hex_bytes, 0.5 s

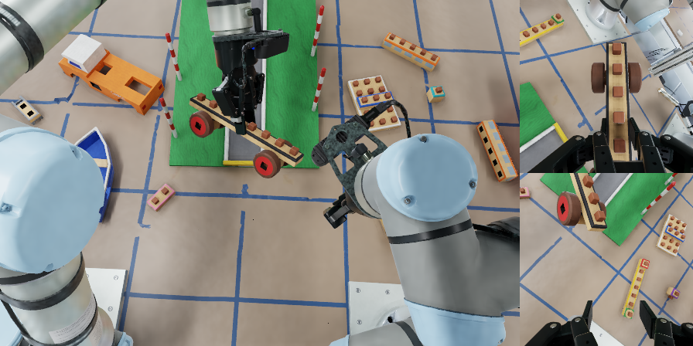R 162 605 219, 4 96 29, 79 -21 58, 62. L -19 658 377, 12 73 -67, -55 -51 -66, 32. Camera 900, 1 92 39, 100 -1 0

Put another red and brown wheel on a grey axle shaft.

7BF8DF9308447F48E04A87967847F781F7458F7FFD
